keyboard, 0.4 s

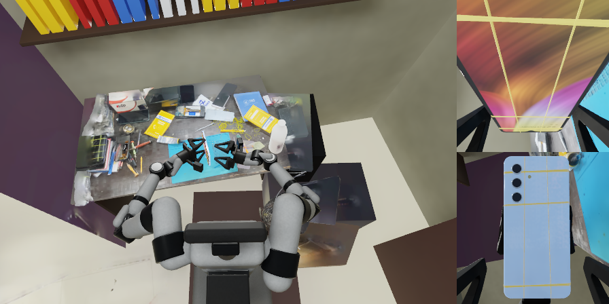R -79 1094 573, -97 -1 25, -7 97 -22, 89. L -143 1102 612, 77 20 61, -7 97 -23, 75. Camera 1213, -2 88 47, 100 2 0

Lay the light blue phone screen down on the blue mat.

R> r1 w1 L> x40
